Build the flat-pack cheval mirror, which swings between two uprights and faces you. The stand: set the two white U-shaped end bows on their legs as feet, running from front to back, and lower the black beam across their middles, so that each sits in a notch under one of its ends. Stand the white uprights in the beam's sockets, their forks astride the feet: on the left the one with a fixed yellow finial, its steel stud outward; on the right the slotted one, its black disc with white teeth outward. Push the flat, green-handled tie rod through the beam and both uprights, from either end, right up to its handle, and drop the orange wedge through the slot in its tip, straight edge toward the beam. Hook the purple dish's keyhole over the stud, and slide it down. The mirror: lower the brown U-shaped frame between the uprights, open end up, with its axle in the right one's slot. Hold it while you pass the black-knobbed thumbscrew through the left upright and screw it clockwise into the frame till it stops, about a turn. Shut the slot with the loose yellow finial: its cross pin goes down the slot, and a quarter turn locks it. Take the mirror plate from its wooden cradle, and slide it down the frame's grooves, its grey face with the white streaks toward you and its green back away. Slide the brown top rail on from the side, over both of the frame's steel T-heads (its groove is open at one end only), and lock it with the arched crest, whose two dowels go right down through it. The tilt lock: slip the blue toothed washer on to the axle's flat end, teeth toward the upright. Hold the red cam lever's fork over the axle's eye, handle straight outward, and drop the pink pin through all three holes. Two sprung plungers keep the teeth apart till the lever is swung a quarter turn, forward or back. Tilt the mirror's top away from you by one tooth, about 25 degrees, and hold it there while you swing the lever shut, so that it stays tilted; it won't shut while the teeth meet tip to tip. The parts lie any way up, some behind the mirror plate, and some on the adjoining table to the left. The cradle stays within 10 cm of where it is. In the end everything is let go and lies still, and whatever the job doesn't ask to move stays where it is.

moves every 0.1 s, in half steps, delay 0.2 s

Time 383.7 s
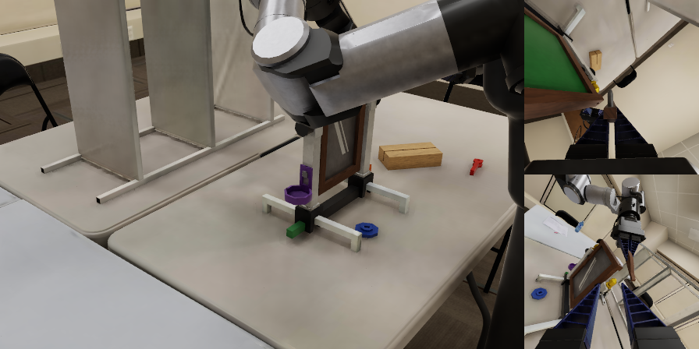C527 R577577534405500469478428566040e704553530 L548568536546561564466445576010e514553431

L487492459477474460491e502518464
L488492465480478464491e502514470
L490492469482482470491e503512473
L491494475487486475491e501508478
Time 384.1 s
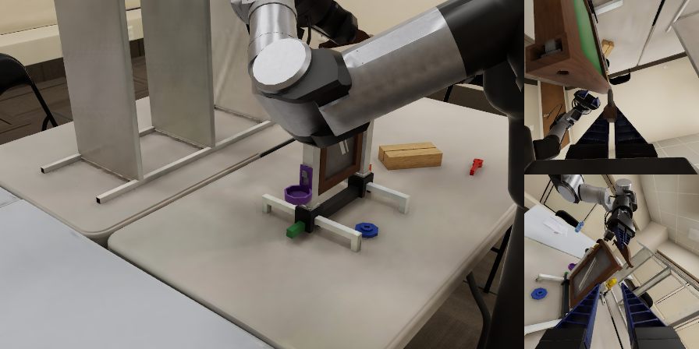C527 R577577534405500469478428566040e704553530 L545566526552556564433480572010e514557423

L494494481490490483491e502506482
L495498489493494491491e501502490
L500498496e500500496
hold
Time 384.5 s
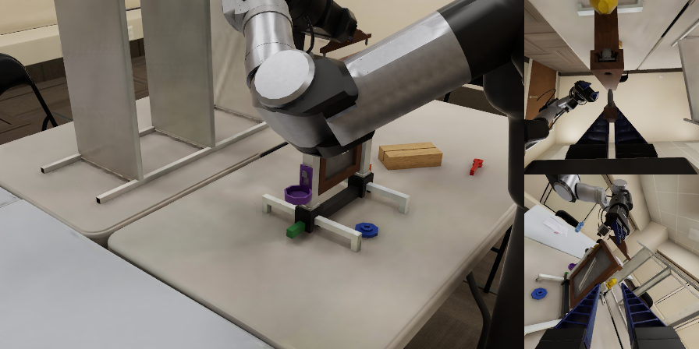C527 R577577534405500469478428566040e704553530 L544565522555554564425498566010e515559419

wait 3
L498504498
L498508498
L498508500
L498508500
L498510500
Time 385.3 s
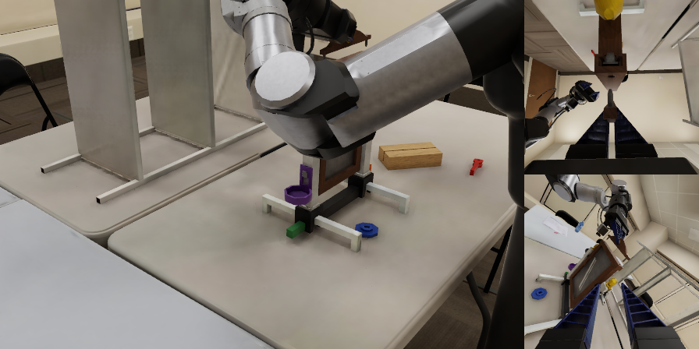C527 R577577534405500469478428566040e704553530 L543565521556554564425500566010e515559418

L498510500
L498506500
L498504502
hold
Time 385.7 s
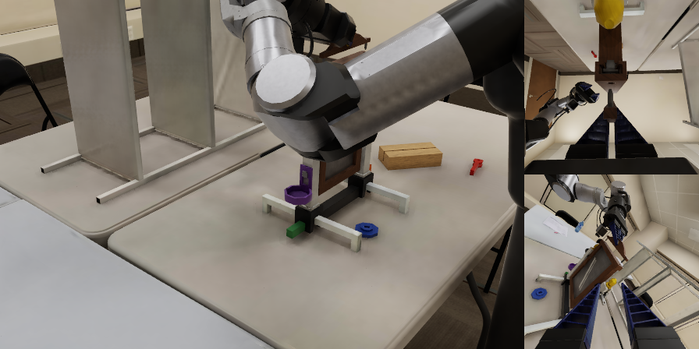C527 R577577534405500469478428566040e704553530 L543567521556554564425500566010e515560418

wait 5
L500500500
L500498498498498500491
L500502498
L500508498
L500508500
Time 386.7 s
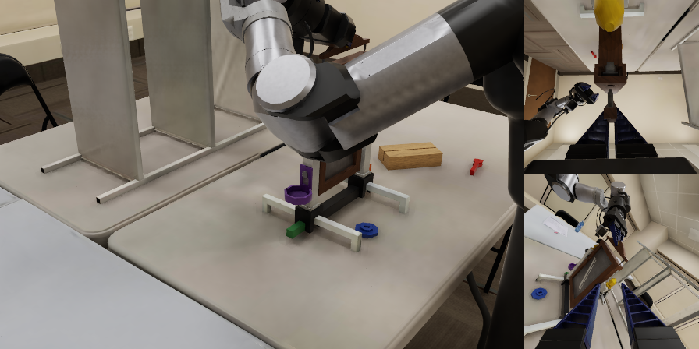C527 R577577534405500469478428566040e704553530 L543567521555554564424500565010e515560418

L502508500
L502508500
L500506498
L500506500
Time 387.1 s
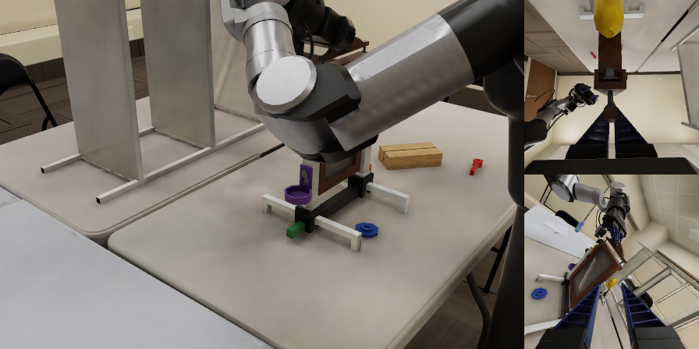C527 R577577534405500469478428566040e704553530 L543568521555554564424500565010e515561417

L500510500
L500510500
L500508498
L500508500
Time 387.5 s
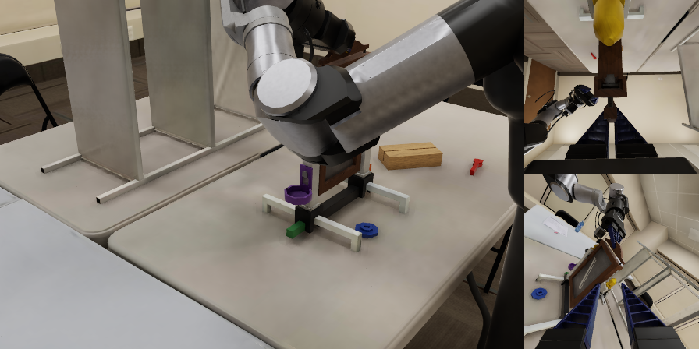C527 R577577534405500469478428566040e704553530 L543570521555554564424500565010e516561417

L500508500
L500508500
L500506500
L500502498
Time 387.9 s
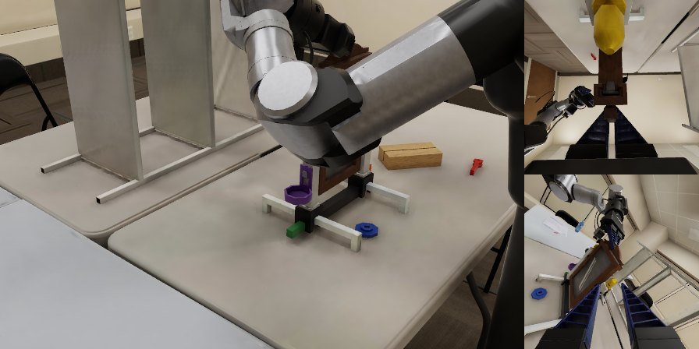C527 R577577534405500469478428566040e704553530 L543571521555554564424500565010e516562417

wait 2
L500502498500500500514
L500502498500500500512
L500500500500500500508
hold
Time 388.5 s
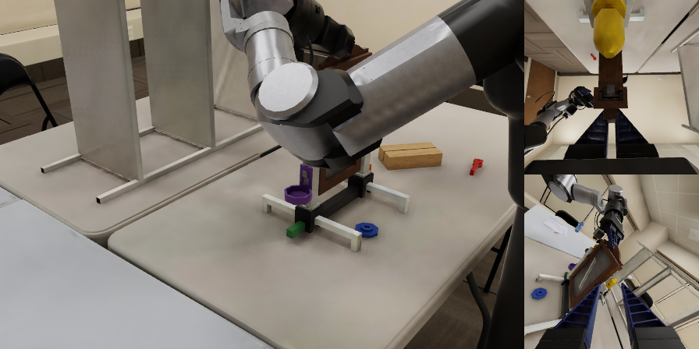C527 R577577534405500469478428566040e704553530 L543572521555554564424500565016e516562417

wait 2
L490488487
L479476474
L472472469
L472476469
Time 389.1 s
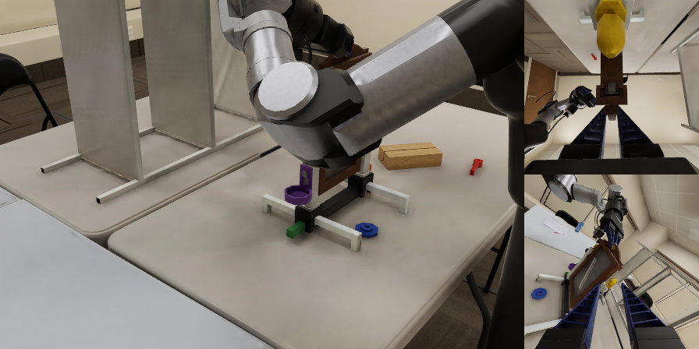C527 R577577534405500469478428566040e704553530 L542570519555554564424500565020e516562416

L482488482
L493496495
hold
hold
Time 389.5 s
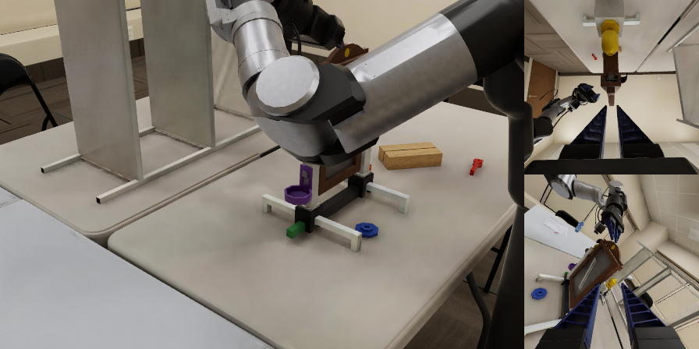C527 R577577534405500469478428566040e704553531 L537566515555554564424500565020e515559412

R497500494498498500500e498504500
R489502479496492500500e489512509
R481504458494482499500e478520519
R473510439494474497500e465526530
R469514425493466495500e452530540
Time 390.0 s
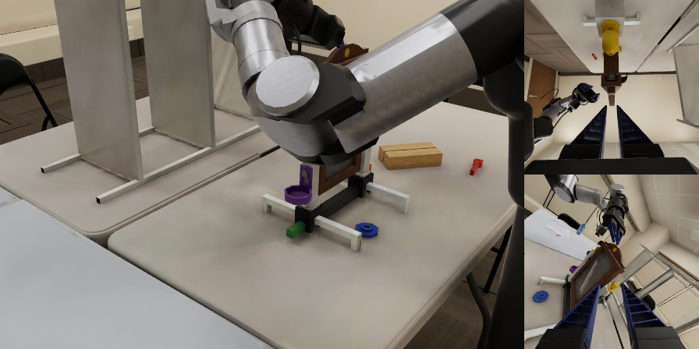C527 R575577531406499465475430567040e702555532 L537566514555554564424500565020e515559412

R470522413495462489500e443530545
R471530411498460484500e435526548
R477536410502458482500e427522551
R484546419507460477500e425514549
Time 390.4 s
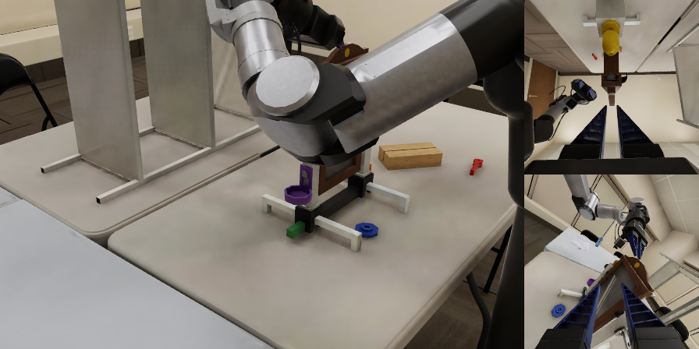C527 R570580517416502446458434563040e694560539 L537566514555554564424500565020e515559412

R492552432511464475500e427504547
R496556448515470474500e430498542
R500556462517476476500e436494536
R501548476516480478500e445490529
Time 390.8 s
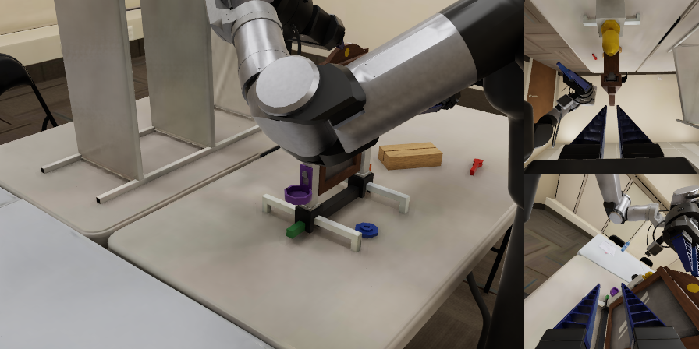C527 R566590500437518425431442544040e679563549 L537566514555554564424500565020e515559412

R503538488514486482500e458492521
R500522498509492491500e477494511
R502510500e493498505
R502504500
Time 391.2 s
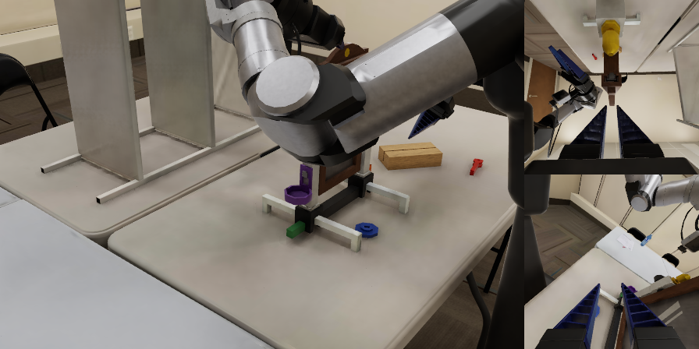C527 R566600494453536420417450526040e667561555 L537566514555554564424500565020e515559412

R502502500
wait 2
R501506494502498498500e494500501
R503520473503492492500e476508503
R504536445504482485500e450518502
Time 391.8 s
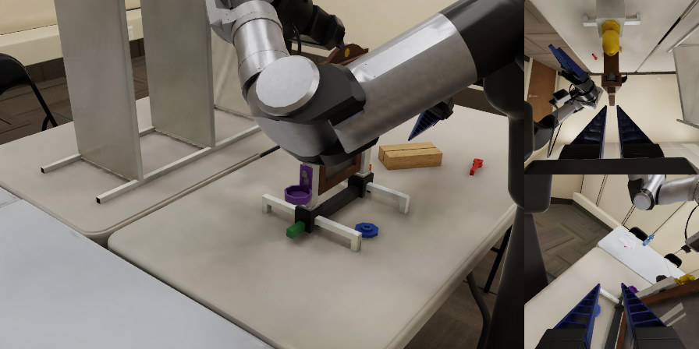C527 R566601494454538420416451525040e665561556 L537566514555554564424500565020e515559412

R507554425510474481500e422522501
R514570416519468476500e399518498
R524586415531464472500e380510492
R530600430543462473500e365498486
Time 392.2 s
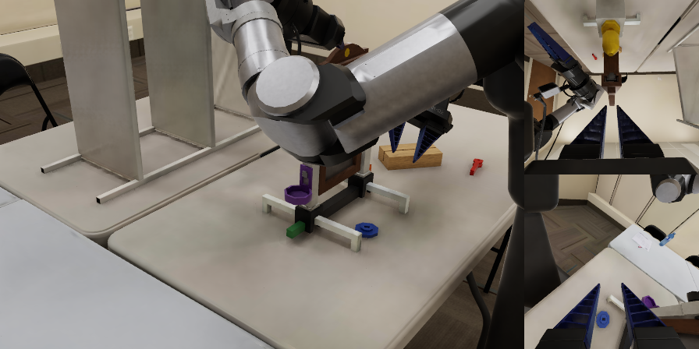C527 R567608484467545417410458513040e656564556 L537566514555554564424500565020e515559412

R531608458558460477500e356484475
R522610497571464484500e355470463
R506602536580470495500e364458454
R484586572583474504500e377448446
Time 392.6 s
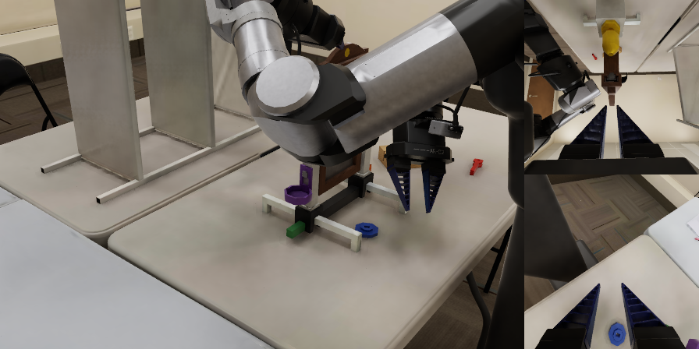C527 R572628470499573431405479479040e628564553 L537566514555554564424500565020e515559412

R461562593580478515500e394444442
R442536604573482524500e415446442
R436510592561486525500e436452449
R442496573545490523500e455464459
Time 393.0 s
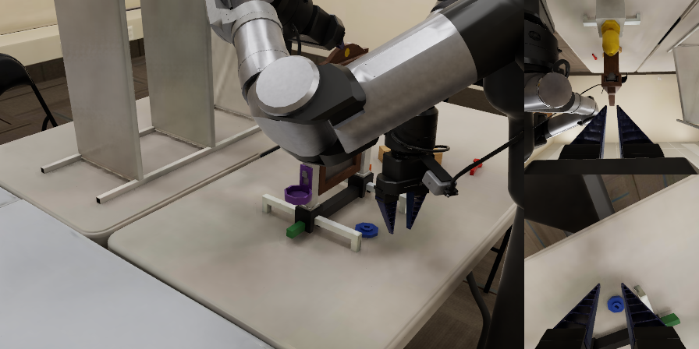C527 R567647484502600491412498453040e601553540 L537566514555554564424500565020e515559412

R463494545526494515500e475478475
R486498520511498505500e491492491
R497500506
hold
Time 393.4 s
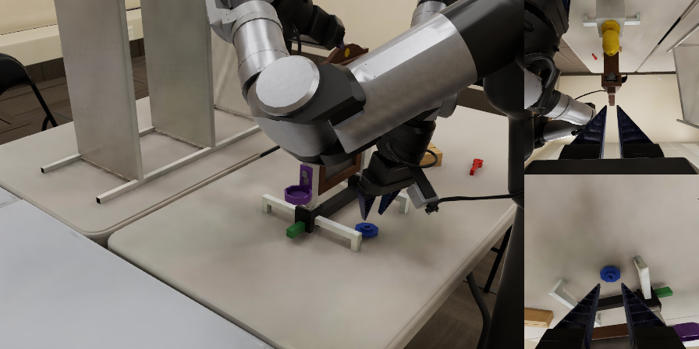C527 R557647496489598517415499448040e592547533 L537566514555554564424500565020e515559412

hold
hold
R500508504502500500524
R498514504502500500524
R500518502500500500513
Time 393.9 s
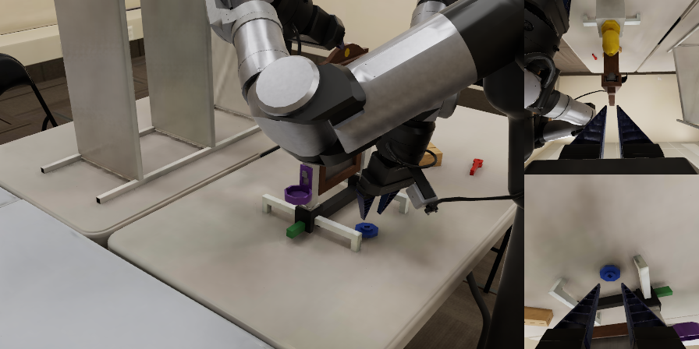C527 R557647497488598518415500447045e592547533 L537566514555554564424500565020e515559412

R500516502
R500516502
R500514500
R500508500
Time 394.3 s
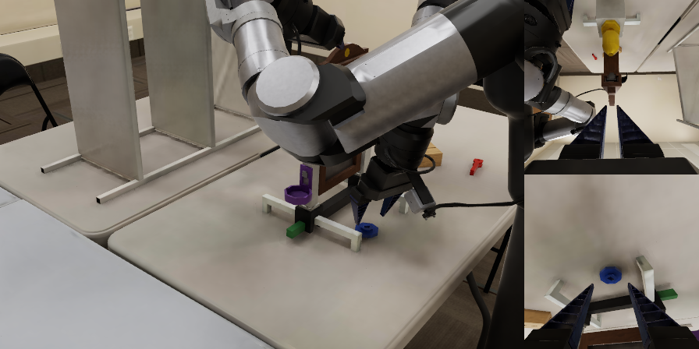C527 R557650498488598519415500448064e592548532 L537566514555554564424500565020e515559412

R500508500
R500510500
R500510500
R500510498
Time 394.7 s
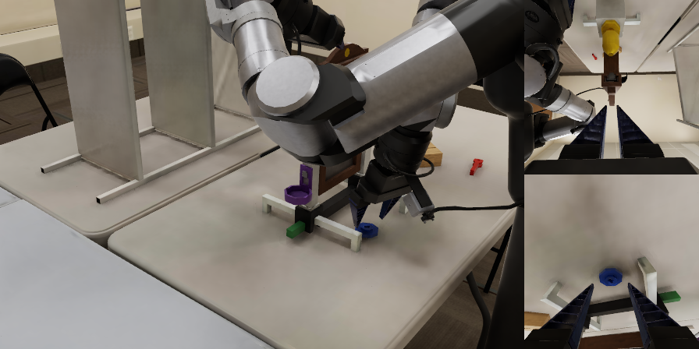C527 R557652498488598519415500448064e592549532 L537566514555554564424500565020e515559412

R500510498
R500508500
R500506500
R500506500
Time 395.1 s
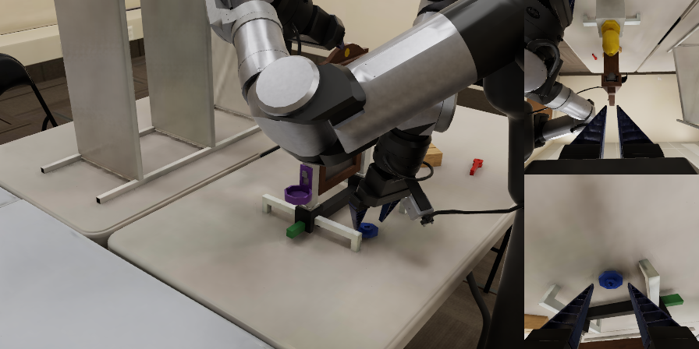C527 R557654498488598519415500448064e593550531 L537566514555554564424500565020e515559412

R500508500
R498510500e508516499
R500510498e508518499
R500508500
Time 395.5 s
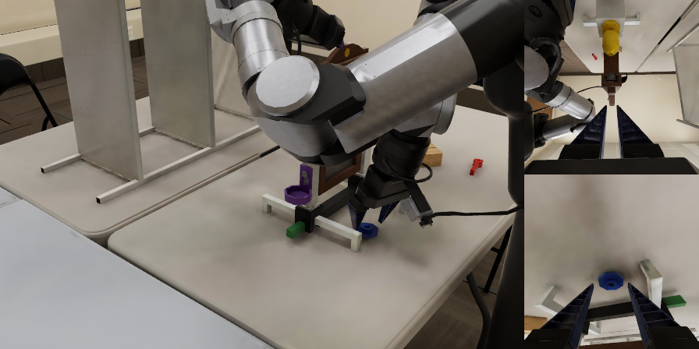C527 R556655499488598519415500447064e593551531 L537566514555554564424500565020e515559412

R498508500
R498506500
R500504498500500500460
R500502498500500500460
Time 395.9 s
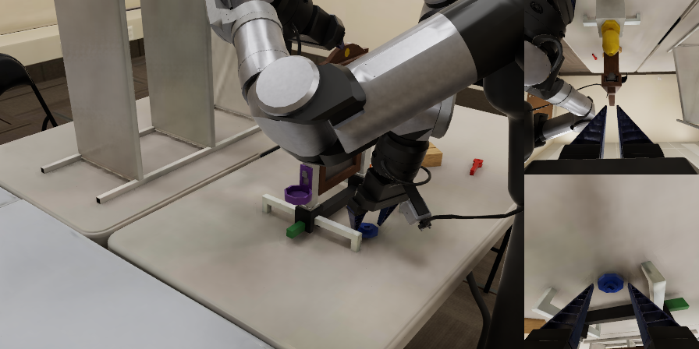C527 R556656499488598519415500448064e594553531 L537566514555554564424500565020e515559412

R502502498500500500460
R502502500500500500460
R502502500500500498460
R502502500500498498460
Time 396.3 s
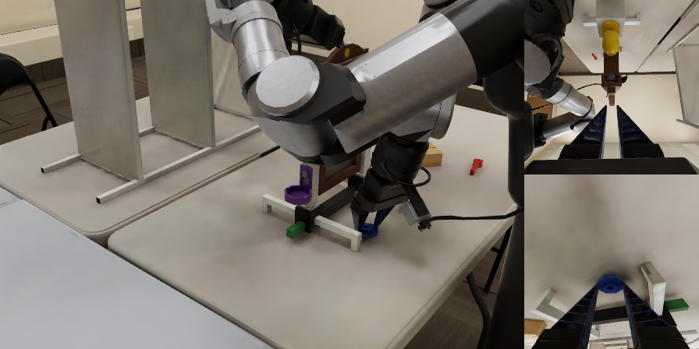C527 R556656499488598519415500448045e594553531 L537566514555554564424500565020e515559412

hold
hold
hold
hold
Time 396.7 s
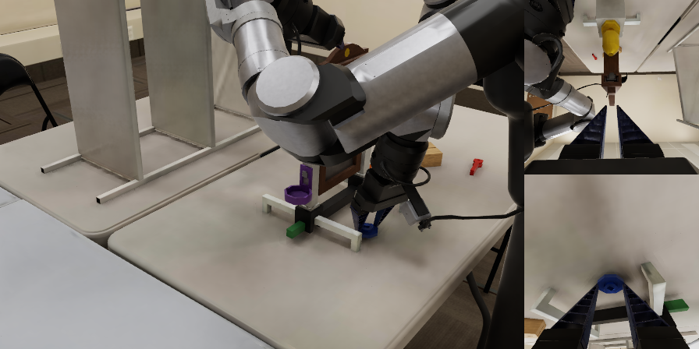C527 R556656499489598519415500447045e594553531 L537566514555554564424500565020e514559413

L504498504500504502500e497494508
L513494511503514512500e492482521
L524488519509526525500e485464540
L533482526512538535500e482446554
L534478528511544543500e481428565
L530476529512548549500e486414568
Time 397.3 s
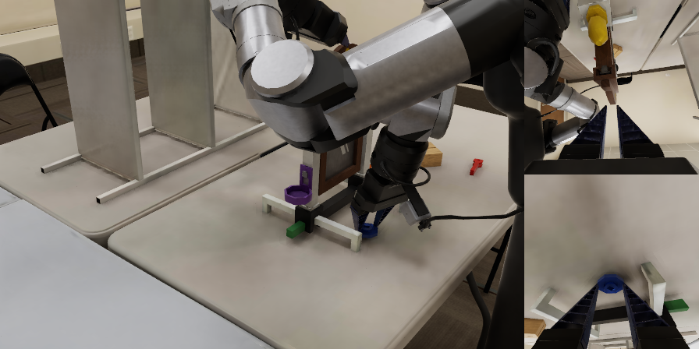C527 R556656499489598519415500447045e594553531 L540565516556557560431491572020e513556416

L523474525514550553500e492404565
L511472521512548553500e501400558
L500470516510544551500e508400549
L492468515510538547500e515406541
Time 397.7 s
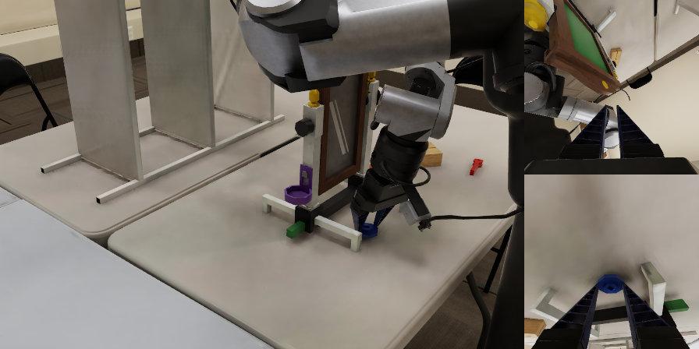C527 R556656499489598519415500447045e594553531 L547560522551573545475463589020e510537431

L487468512507532541500e518420530
L487472508504522532500e516438520
L493482505502512518500e511462511
L498494502501506508500e504486504
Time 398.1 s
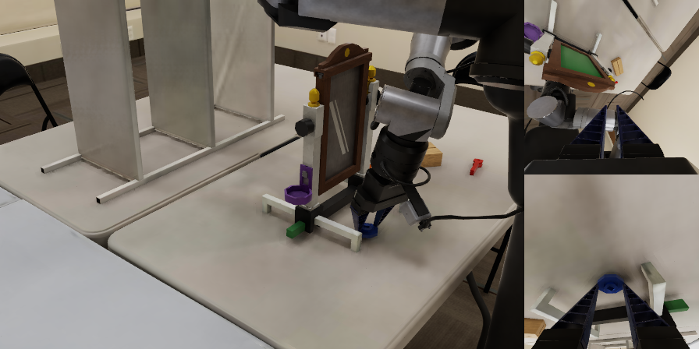C527 R556656499489598519415500447045e594553531 L545554525537585538512455588020e513520438

hold
hold
hold
hold
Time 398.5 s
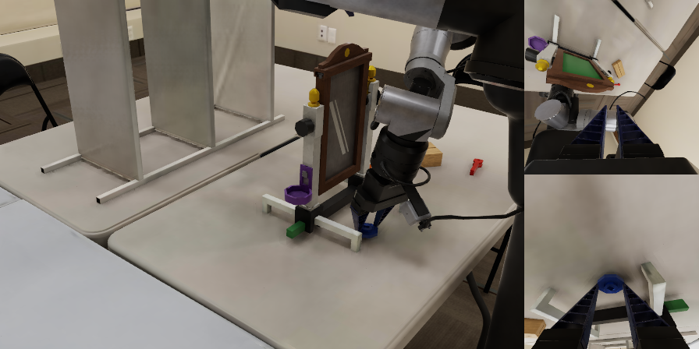C527 R556656499489598519415500447045e594553531 L544553525534586537518455588020e514516440

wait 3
R502462500
R502422500
R496400496
R498402496
R496402496e485406508
R496402496e484394502
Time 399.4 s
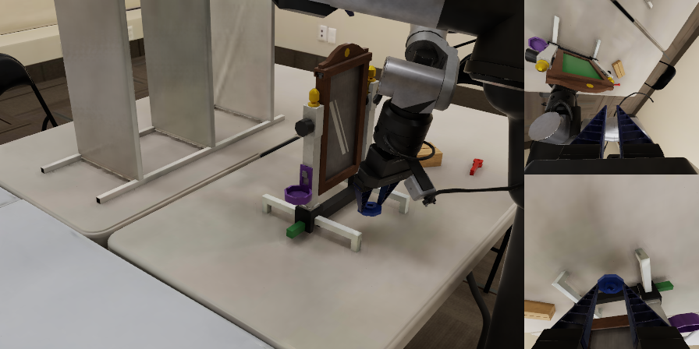C527 R557641499490598519415501447045e593544535 L544553525533587537519455587020e514515440

R494402501
R496404500
R496402498e508408499
R496402498e511398493
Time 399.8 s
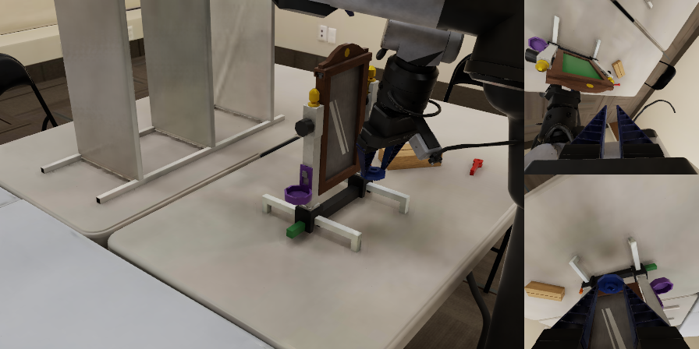C527 R557624499490598519415501447045e591528536 L544553525533587537519455587020e514515440

R494400501
R496402498
R498442498
R498482498e505478495
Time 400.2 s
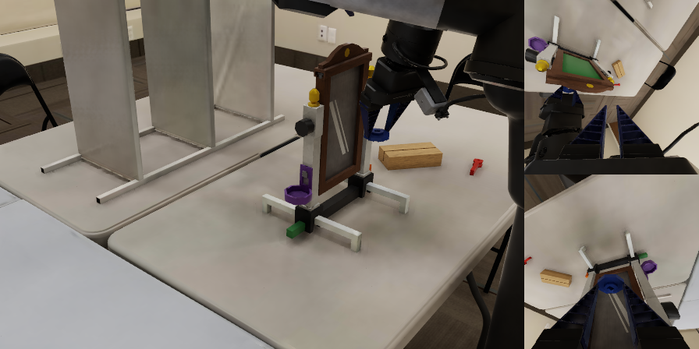C527 R556604499490598518415501447045e594510536 L544553525533587537519455587020e514515440

Re501486494
hold
hold
hold
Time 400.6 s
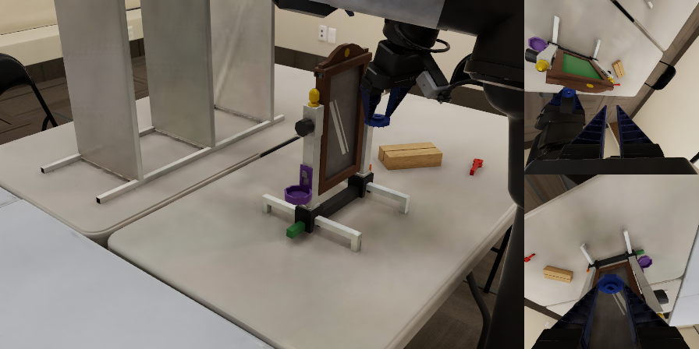C527 R556597499489598519415501447045e596505536 L544553525533587537519455587020e514515440

R504502498498502500490e502502504
R509504495491502495490e506508513
R517506490485502490490e513516527
R521504487476504487490e521524538
R526504483468504484490e530532549
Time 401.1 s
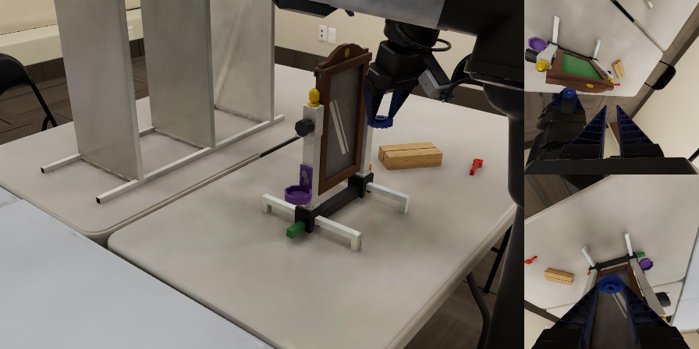C527 R558597498492599515415501447045e597506538 L544553525533587537519455587020e514515440

R530500480462504482490e539538554
R530492478454506483490e549544559
R526484479448508486490e559548559
R520476484445510490490e569550558
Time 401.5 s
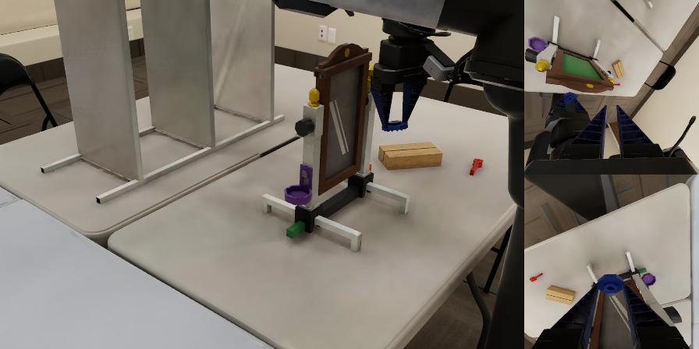C527 R564598494505599490414499448045e604512548 L544553525533587537519455587020e514515440

R513468492443512495490e579552553
R504460504442514501490e586550548
R496454519442518507490e593546539
R490450535447522512490e600540532
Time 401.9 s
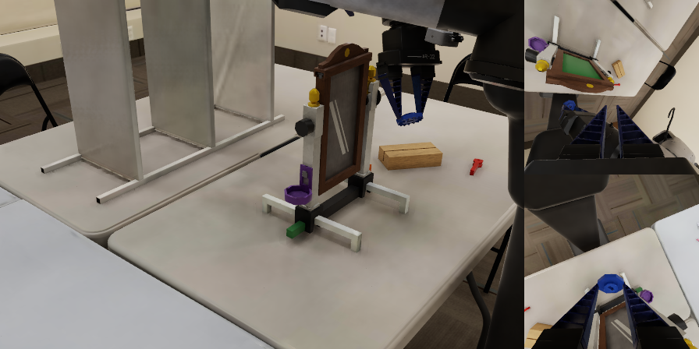C527 R569592491509586450411484457045e619522560 L544553525533587537519455587020e514515440

R486448552454526518490e603530522
R486448568458528523490e604522514
R488452582467530526490e601512506
R489456592475532525490e595504499
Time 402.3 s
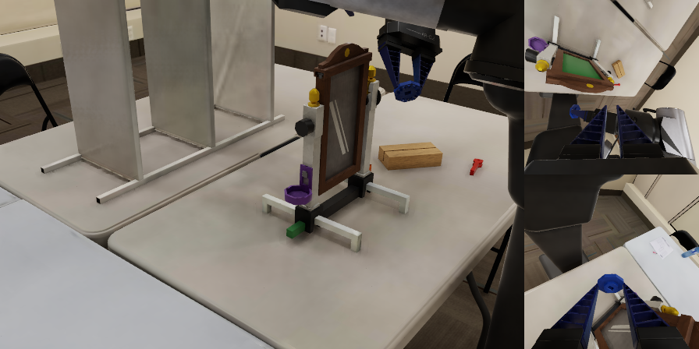C527 R568582497495564424409465476045e638529566 L544553525533587537519455587020e514515440

R493460595481532526490e588496494
R498464599487532526490e579488489
R503470596494530521490e569484488
R504474588498528518490e557482485
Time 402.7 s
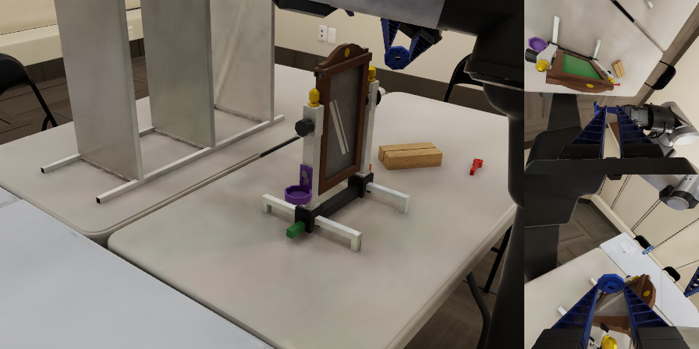C527 R566571515466543416417444505045e658530566 L544553525533587537519455587020e514515440

R507476576500522516490e545480487
R507484562503518512490e533482488
R505488546503514510490e525488491
R505492528503508506490e513494494
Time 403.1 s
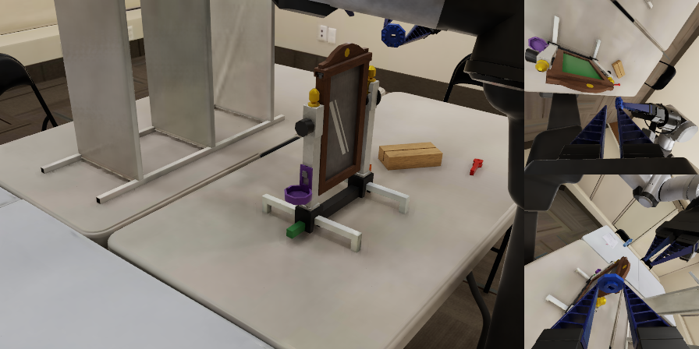C527 R567565534444534425430432522045e670526563 L544553525533587537519455587020e514515440

R501498512e504498498
R498500504
hold
hold
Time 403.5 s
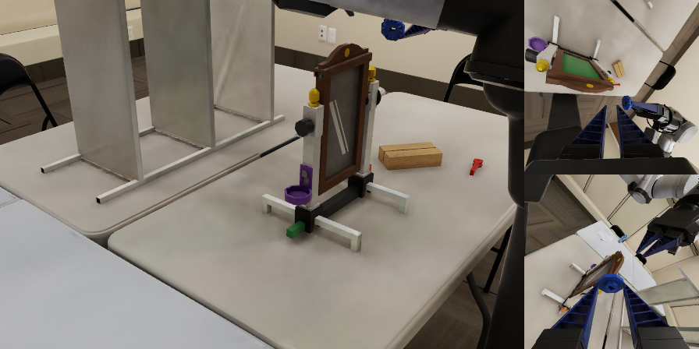C527 R568563539439533428434429524045e673525562 L544553525533587537519455587020e514515440

hold
R497514508496502500490e496514502
R491546523491506505490e490544503
R488588534483510510490e484576502
R492626537479516511490e483598494
R502644532481520506490e490604483
